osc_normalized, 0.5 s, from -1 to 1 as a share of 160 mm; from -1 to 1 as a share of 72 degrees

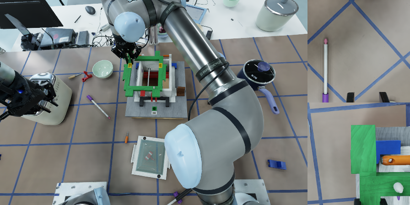R 656 111 249, -2 3 -100, -7 -100 -2, 20. L 392 373 334, 0 0 -100, -76 65 0, 28. Camera 182 -28 795, 41 4 -91, -2 -100 -6

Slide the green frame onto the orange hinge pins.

[0.000, -0.014, 0.001, 0.000, 0.000, 0.000, 1.00, 0.000, 0.000, 0.000, 0.000, 0.000, 0.000, 0.38]
